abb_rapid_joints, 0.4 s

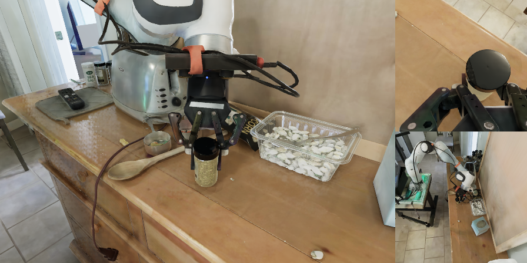R joints 28 42 -56 -102 5 115 -71, 524 -299 52, -37 -37 -85, -71 71 0, 42. Camera 274 -576 328, 56 67 -49, 76 -65 -2
MoveAbsJ [27.7,41.6,-56.1,-101.7,5.0,115.5,-71.2], vmax, fine, tool0;
g_MoveTo 42.1;

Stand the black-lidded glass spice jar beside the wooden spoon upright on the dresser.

MoveAbsJ [29.0,51.2,-57.3,-94.4,-0.2,108.2,-68.1], vmax, fine, tool0;
g_MoveTo 2.5;
